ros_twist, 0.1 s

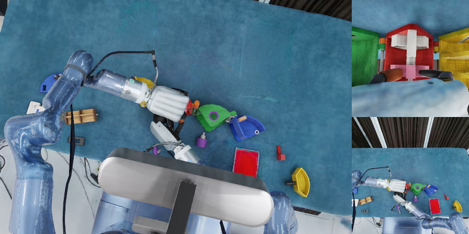R 417 51 85, 89 -15 -42, 16 99 -3, 27, tips 3 101 110, -8 125 134, -13 79 74, -29 85 66, -47 88 59. L 421 51 160, 17 -4 -98, -26 -96 0, 36, tips -1 99 117, 14 133 135, 23 76 92, 36 81 76, 55 87 71. Camera 216 -5 1103, 18 4 -98, 23 -97 0

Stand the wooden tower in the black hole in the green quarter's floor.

right_twist: {linear: {x: -0.046, y: 0.009, z: 0.064}, angular: {x: 0.00, y: 0.00, z: 0.00}}
right_gripper: {position: 0.035}
right_thumb: {thumb_x: 0.000, thumb_y: 0.000, thumb_z: 0.000}
right_index: {index_x: 0.000, index_y: 0.000, index_z: 0.000}
right_middle: {middle_x: 0.000, middle_y: 0.000, middle_z: 0.000}
right_ring: {ring_x: 0.000, ring_y: 0.000, ring_z: 0.000}
right_little: {little_x: 0.000, little_y: 0.000, little_z: 0.000}
left_twist: {linear: {x: -0.012, y: 0.001, z: 0.058}, angular: {x: 0.00, y: 0.00, z: 0.00}}
left_gripper: {position: 0.043}
left_thumb: {thumb_x: 0.000, thumb_y: 0.000, thumb_z: 0.000}
left_index: {index_x: 0.000, index_y: 0.000, index_z: 0.000}
left_middle: {middle_x: 0.000, middle_y: 0.000, middle_z: 0.000}
left_ring: {ring_x: 0.000, ring_y: 0.000, ring_z: 0.000}
left_little: {little_x: 0.000, little_y: 0.000, little_z: 0.000}
